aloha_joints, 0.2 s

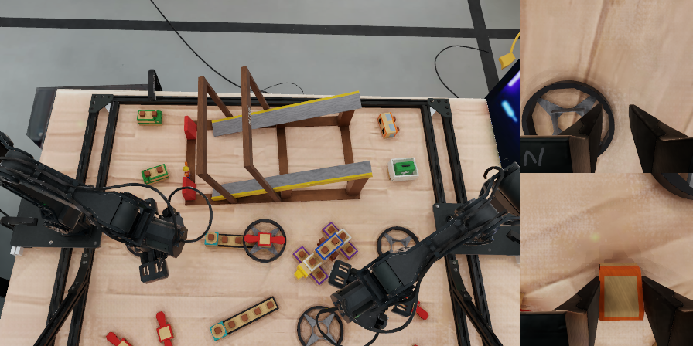R joints 32 102 55 -43 1 -35, -149 -217 23, 0 0 -100, 39 92 0, 31. L joints -17 78 38 -44 -1 -33, -60 257 52, -1 -9 -100, -96 -28 3, 22. Camera -289 24 1029, 40 0 -92, 2 -100 1
[-0.300, 1.357, 0.662, -0.775, -0.015, -0.577, 0.28, 0.561, 1.785, 0.962, -0.746, 0.010, -0.619, 0.39]

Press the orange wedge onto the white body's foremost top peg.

[-0.358, 1.358, 0.640, -0.849, 0.010, -0.707, 0.26, 0.549, 1.740, 1.007, -0.836, 0.009, -0.615, 0.15]
